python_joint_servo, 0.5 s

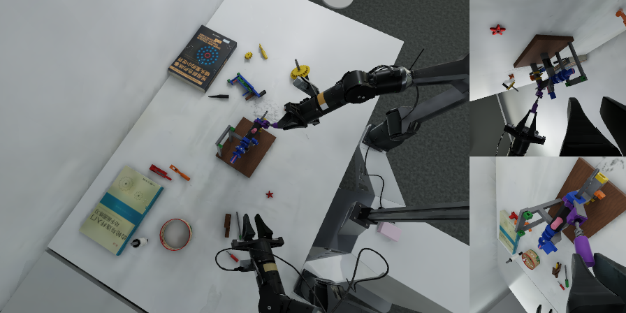R joints 29 82 -59 17 30 78, 332 -80 198, 49 45 -75, -67 -35 -65, 16. L joints 24 71 -28 -79 58 -39, 280 212 178, 60 -65 -47, 80 48 35, 29. Camera 321 237 876, 13 -22 -97, -87 -49 0
right.servo_j([0.506, 1.429, -1.024, 0.299, 0.522, 1.353])
right.gripper.move(0.016)
left.servo_j([0.415, 1.244, -0.490, -1.370, 1.017, -0.676])
left.gripper.move(0.029)

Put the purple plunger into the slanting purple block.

right.servo_j([0.485, 1.467, -1.016, 0.352, 0.485, 1.284])
right.gripper.move(0.002)
